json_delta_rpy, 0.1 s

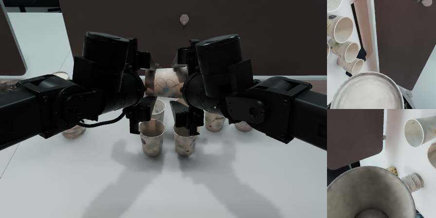R 421 -12 259, 81 41 -43, -47 1 -88, 75. L 423 31 261, 80 -43 -42, 47 -1 88, 56. Camera -34 11 583, 76 0 -65, 0 -100 0

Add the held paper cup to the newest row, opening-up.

{"right": {"rotation": {"roll": -0.1, "pitch": 0.1, "yaw": -0.2}, "grip": 0.67}, "left": {"grip": 0.56}}
